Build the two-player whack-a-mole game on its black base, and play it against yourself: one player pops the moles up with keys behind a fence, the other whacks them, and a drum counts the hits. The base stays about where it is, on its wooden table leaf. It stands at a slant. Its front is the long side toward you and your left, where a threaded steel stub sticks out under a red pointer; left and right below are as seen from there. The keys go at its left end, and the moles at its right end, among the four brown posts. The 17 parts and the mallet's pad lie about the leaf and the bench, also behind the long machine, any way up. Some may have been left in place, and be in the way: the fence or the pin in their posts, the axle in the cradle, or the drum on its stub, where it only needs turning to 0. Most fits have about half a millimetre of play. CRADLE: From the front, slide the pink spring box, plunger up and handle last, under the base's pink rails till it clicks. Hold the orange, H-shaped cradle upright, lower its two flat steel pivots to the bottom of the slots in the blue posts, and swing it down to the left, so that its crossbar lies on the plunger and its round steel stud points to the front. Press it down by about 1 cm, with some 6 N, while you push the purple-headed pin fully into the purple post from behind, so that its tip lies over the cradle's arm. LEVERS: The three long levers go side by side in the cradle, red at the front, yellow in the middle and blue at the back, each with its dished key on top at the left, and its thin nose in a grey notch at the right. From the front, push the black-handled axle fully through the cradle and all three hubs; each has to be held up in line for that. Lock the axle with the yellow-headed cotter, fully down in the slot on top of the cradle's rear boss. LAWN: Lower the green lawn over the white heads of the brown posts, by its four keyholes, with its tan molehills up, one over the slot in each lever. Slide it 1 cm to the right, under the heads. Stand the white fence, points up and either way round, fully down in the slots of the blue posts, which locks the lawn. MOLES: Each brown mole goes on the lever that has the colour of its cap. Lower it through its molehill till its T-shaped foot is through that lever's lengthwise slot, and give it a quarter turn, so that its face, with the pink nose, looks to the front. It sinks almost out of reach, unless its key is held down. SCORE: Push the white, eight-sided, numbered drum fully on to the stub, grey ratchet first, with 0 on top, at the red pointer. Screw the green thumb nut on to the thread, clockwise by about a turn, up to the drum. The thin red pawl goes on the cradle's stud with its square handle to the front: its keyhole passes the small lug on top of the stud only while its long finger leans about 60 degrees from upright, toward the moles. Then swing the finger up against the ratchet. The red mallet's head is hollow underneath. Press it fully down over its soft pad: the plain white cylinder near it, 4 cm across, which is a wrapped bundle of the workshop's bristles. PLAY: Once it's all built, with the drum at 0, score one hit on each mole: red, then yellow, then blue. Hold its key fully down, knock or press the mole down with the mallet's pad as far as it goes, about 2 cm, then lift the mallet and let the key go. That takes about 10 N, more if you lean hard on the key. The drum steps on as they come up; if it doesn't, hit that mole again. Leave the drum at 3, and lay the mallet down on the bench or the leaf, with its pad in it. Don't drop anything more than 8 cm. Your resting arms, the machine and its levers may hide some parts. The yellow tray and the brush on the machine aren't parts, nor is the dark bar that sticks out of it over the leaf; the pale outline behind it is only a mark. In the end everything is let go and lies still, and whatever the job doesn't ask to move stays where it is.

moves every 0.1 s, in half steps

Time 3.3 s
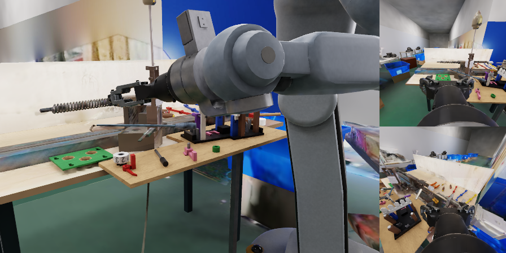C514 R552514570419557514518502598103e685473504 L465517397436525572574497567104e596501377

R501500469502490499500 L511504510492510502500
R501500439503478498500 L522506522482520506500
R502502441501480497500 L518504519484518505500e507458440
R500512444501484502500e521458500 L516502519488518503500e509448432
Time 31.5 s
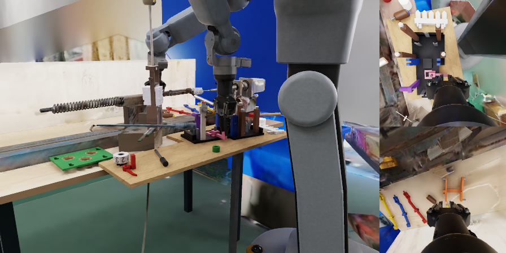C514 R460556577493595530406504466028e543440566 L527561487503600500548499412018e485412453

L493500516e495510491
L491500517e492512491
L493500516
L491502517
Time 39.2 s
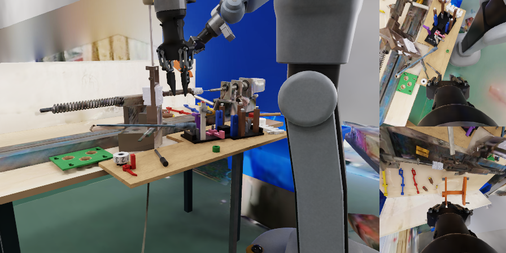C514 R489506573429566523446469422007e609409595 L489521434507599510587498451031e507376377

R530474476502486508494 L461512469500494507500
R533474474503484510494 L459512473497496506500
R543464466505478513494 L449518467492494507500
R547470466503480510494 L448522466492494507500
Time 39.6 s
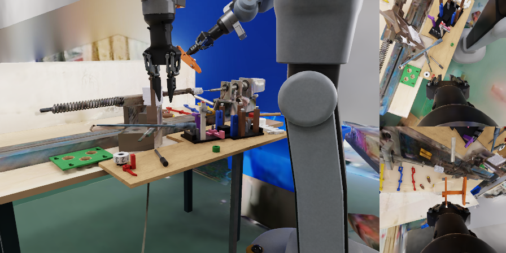C514 R496501569422561517457469415007e623412595 L482523430503600508589501454031e506377376

R546470459504478511494 L458520471492496507500e486516499
R549466457506476518494 L464518475491496505500e484516500
R542476461504482514494 L472514484495496503500
R539480456503482517494 L483508491
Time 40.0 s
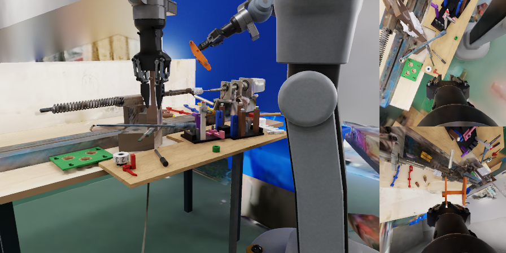C514 R505496562415552506475470408007e648428588 L474527425499600503590502456031e504380377

R541476448506478522494 L494504497
R536488463501486513494 L496502498
R531492459503486517494 L496500498
R534490448509480527494
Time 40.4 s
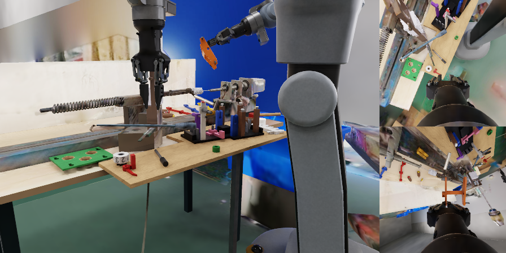C514 R511493554408538497492472404007e664443577 L474527425499600503590502456031e503380377

R541510439507480528494
R537518441507482528494
R531530442507484528494
R528538444509486527494
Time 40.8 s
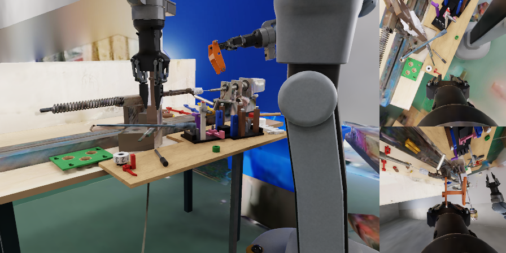C514 R517495542402517486510479403007e671447570 L474527425499600503590502457031e503380377

R525546444511484526494
R523548447511482526494
R513536471507488517494e508560470
R509540476505488513494e515568454
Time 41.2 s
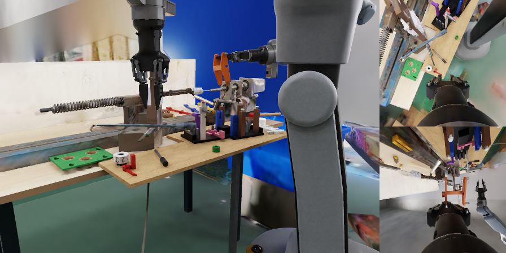C514 R520503532403503476524488404007e670455568 L474527424499600503590502457031e503380377

R512544465507484517494
R513552467505486513494
R510550473503488510494
R506544478504488507494e501560453
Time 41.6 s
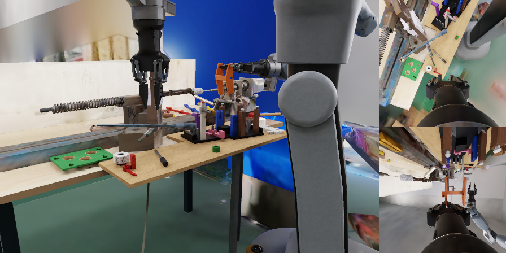C514 R522512524406495465535494407007e670467561 L474527424499600503590502457031e503380377

R504542484503490505494e503556450
R501530490502494503494
R500522493502496503494
R502516492501496502494e501530469
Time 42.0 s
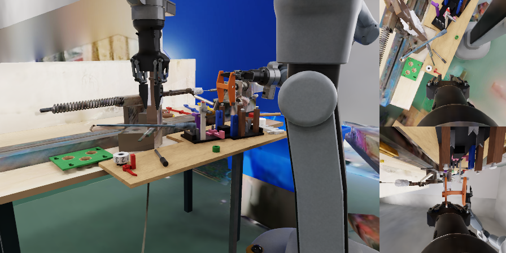C514 R523517521408493461540496408007e670475555 L474527424499600503590502457031e503380377

R500516493501496502494e503532461
R499514498
R499514498501498502494
R498512497
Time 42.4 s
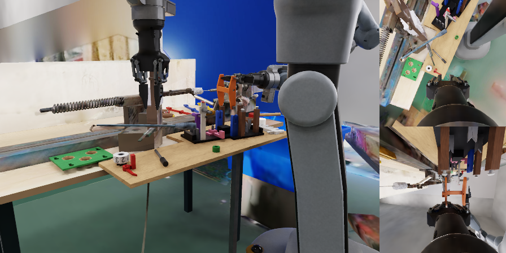C514 R523520521409492459541497409007e670479550 L474527424499600503590502457031e503380377

R499514494500496500494e498526469
R500512493e501528462
R498504504
R500502504
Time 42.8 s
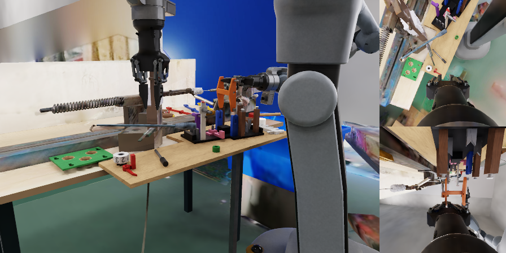C514 R522522519410492458543497410007e670482545 L474527424499600503590502457031e503380377

hold
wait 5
R499508498
R499514498
R498518497
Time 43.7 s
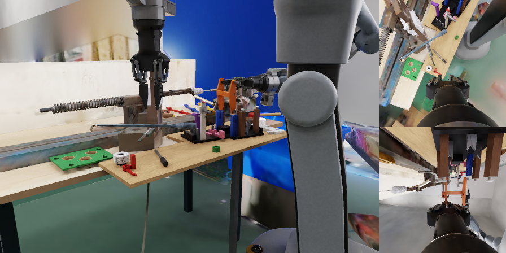C514 R523523520410493458543497410007e669483545 L474527424499600503590502457031e503380377

R498516497e496522473
R500516496500498500494e495524468
R498518501
R498522501
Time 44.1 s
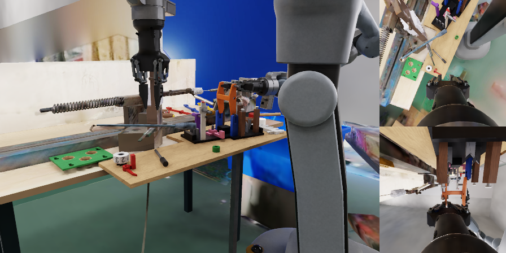C514 R522527519410493457543496410007e669487540 L474527424499600503590502457031e503380377

R498522501
R500518500
R499510498e497516474
R499510498e498518469
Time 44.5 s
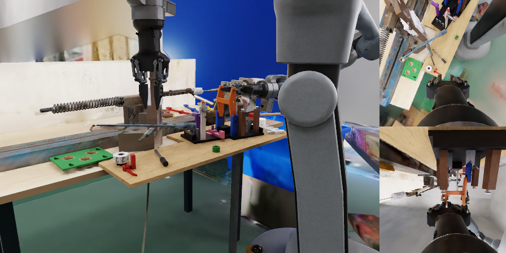C514 R522530519410492457544497410007e667489538 L474527424499600503590502457031e503380377

R498512501
R498518501
R500518500
R500510500
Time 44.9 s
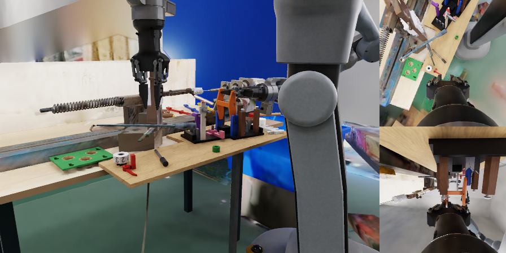C514 R522533519410493457543497410007e667491535 L474527424499600503590502457031e503380377

Re497506488
Re499506487
hold
hold
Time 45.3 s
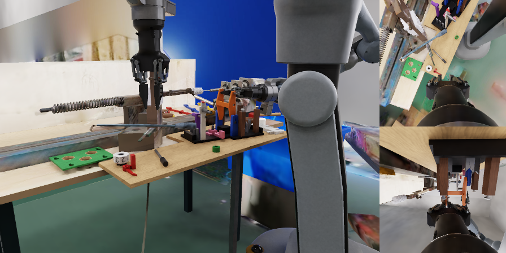C514 R522533519410493457543497410007e667491534 L474527424499600503590502457031e503380377

hold
R489502493508500486494
R477504488514500473494
R475504485519500468494
R476506486519500468494e499468566
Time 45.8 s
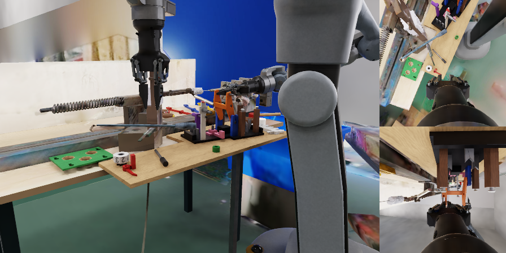C514 R519534517410510457543497410007e668489536 L474527424499600503590502457031e503380377

R476508486519500468494e488466583
R477510484520498467494
R478512485520498467494
R479514487519498468494e451496568
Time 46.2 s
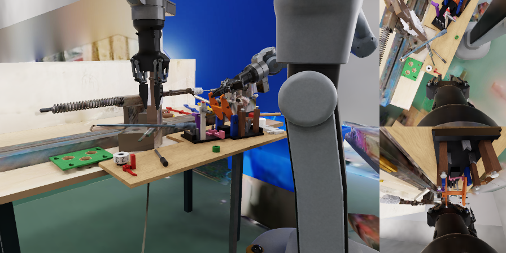C514 R514536515417540461542499409007e663487550 L474527424499600503590502457031e503380377

R479516487519500468494e439498575
R480518489520498467494
R480520489520498470494
R481522490520500470494e411528538
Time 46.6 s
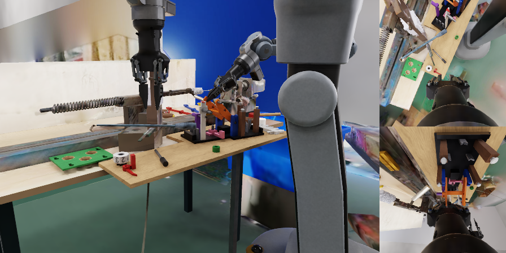C514 R510539513429563467542501409007e647488562 L474527424499600503590502457031e503380377

R482524492519500468494e366462620
R487526494520498467494
R490526499521496469494
R492524502519496473494e324384596
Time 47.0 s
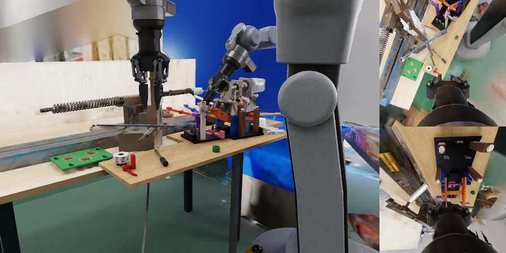C514 R508543511444579475541501409007e618476584 L474527424499600503590502457031e503380377

R493522504516498477494e358408555
R496512505512498488494
R496510505509498492494
R498514504509500488494e435464508
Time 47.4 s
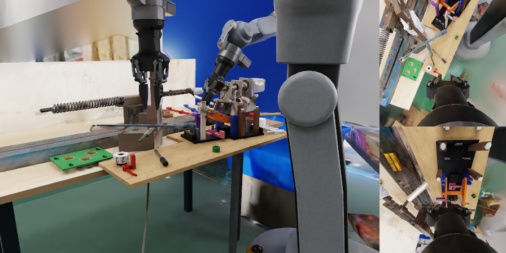C514 R507546511453586481542503409007e599464590 L474527424499600503590502457031e503380377

R497516502510500485494e422454506
R496514505510498485494
R498512504507498489494
R499508505504500495494
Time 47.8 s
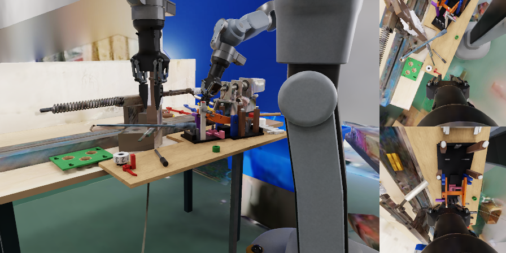C514 R506547510461591484543503410007e587458590 L474527424499600503590502457031e503380377

R500504504e487486501
R500502504e492488502
R500502504
R500502504
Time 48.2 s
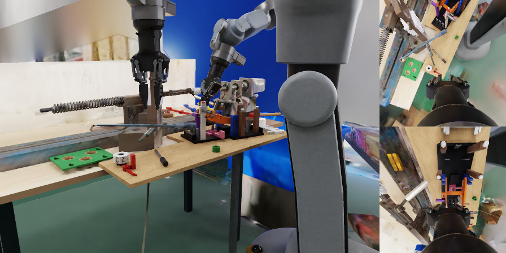C514 R506547510461591485543503410007e585457590 L474527424499600503590502457031e503380377

R500502504
R500502504
R500502504
R502502503
R501502502
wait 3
R499502503502500499514
R499502503502500499511
R501502502500500500508
hold
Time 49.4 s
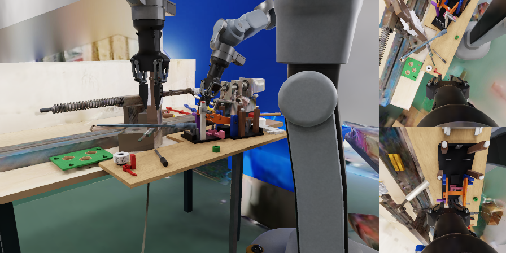C514 R506548511461591486543504410016e585456590 L474527424499600503590502457031e503380377

hold
hold
hold
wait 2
R512472505
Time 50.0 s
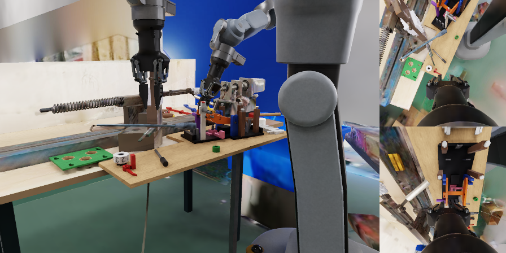C514 R507547511462591485543504410016e585456590 L474527424499600503590502457031e503380377

R522444510
R506444510498514497500e495452512
R495464507497528490500e470462501
R491480508496532486500
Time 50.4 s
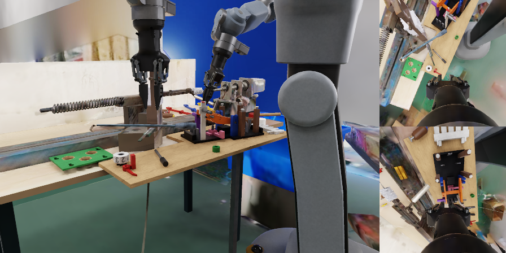C514 R511540513465593487533499406016e585449592 L474527424499600503590502457031e503380377

R486482508496532486500
R483484510497534488518
R482486508497534488518e456466491
R482490508496534486513e456462491
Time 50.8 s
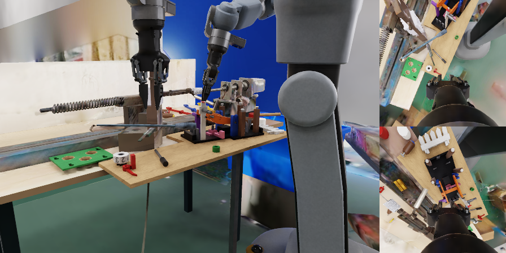C514 R511538514475597492505493400032e578446590 L474527424499600503590502457031e503380377

R480492514498532485500
R484496512498532485500
R482494508497534488500
R483492507496534486500
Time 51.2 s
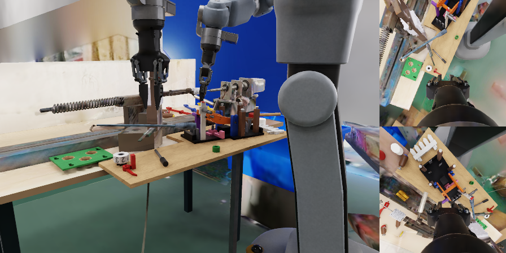C514 R511538515486599494479491403034e572444588 L474527424499600503590502457031e503380377

R483494507496534486500
R479496508496534486500
R483498507496534486500
R483498507496534486500
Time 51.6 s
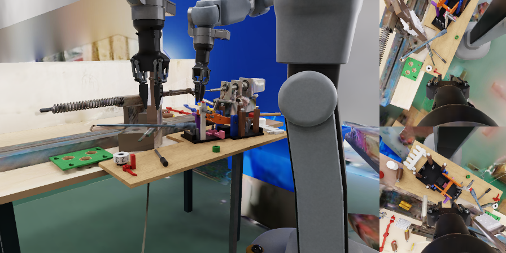C514 R509537515496600493455492411034e569444586 L474527424499600503590502457031e503380377

R485500506496534486500
R485502506496534486500
R487504505495534484500
R486504504494534485500e481488490
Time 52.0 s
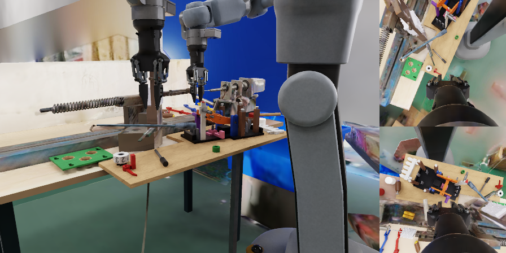C514 R509538515506599489434496425034e566445585 L474527424499600503590502457031e503380377

R484506505494534485500e481484490
R484508509496534486500
R488510507498532485500
R493506504498520489500
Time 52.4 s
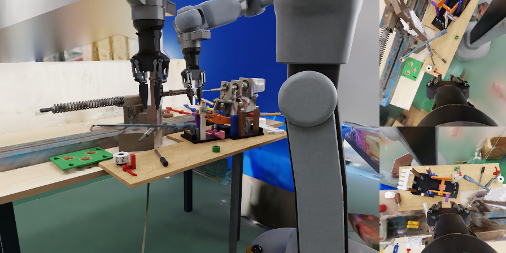C514 R507540515513598484418502442034e563444583 L474527424499600503590502457031e503380377

R491504501499514494500e487488494
R493506500498516492500e487486494
R491510501498518492500
R491508501499514494500
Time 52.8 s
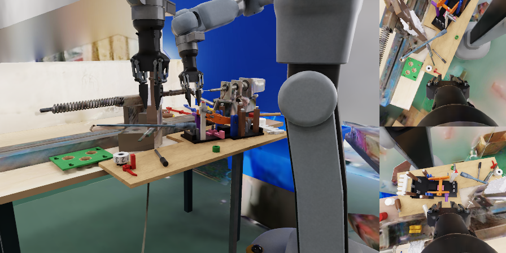C514 R506541515516597481412506452034e562444582 L474527424499600503590502457031e503380377

R495502499499506498500
R496498498e495490499
R498496497e496488500
R499496498
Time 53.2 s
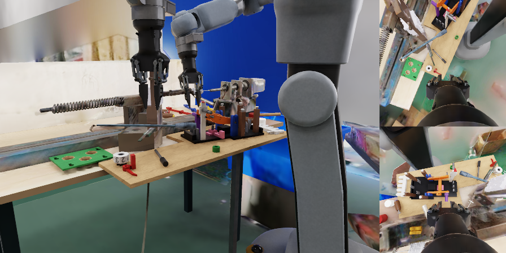C514 R506542515517597480411506454034e561443582 L474527424499600503590502457031e503380377

R498496497
R498496497
R498496497
R498496497
R498496497
R498496497
R498498497
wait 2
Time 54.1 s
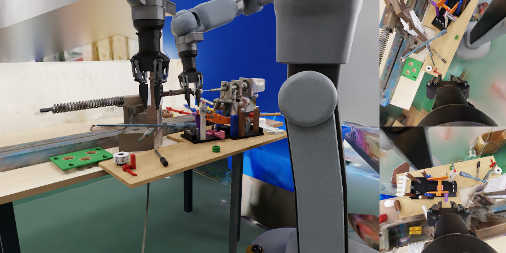C514 R506541514516597480412506454034e561443582 L474527424499600503590502457031e503380377

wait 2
R500516493
R503528489498502501500
R506534490
R506528494
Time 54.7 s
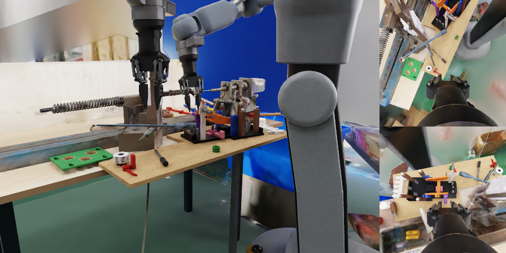C514 R506545512516597479411505454034e561445581 L474527424499600503590502457031e503380377

R502522496498500501500
R503520498
R504518500
R503518501e495498496
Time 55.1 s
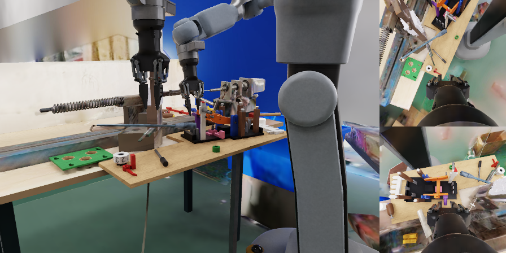C514 R506549511515596478411504454034e561447581 L474527424499600503590502457031e503380377

R503516501e494498497
R503514501
R500508500500500500466
R501506502502500499466
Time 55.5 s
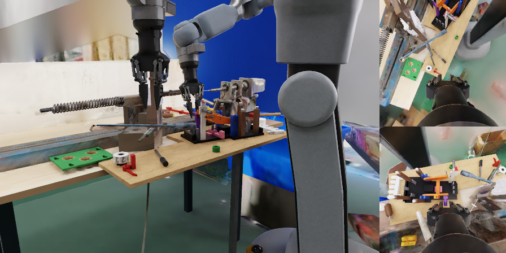C514 R506551511515596478411504454019e560447580 L474527424499600503590502457031e503380377

R501504502502500499477
R501504502500500500488
R501504502500500500488
R501504502500500500488
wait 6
R497502506 L522504522503498501500
R495502512 L543508542505498501500
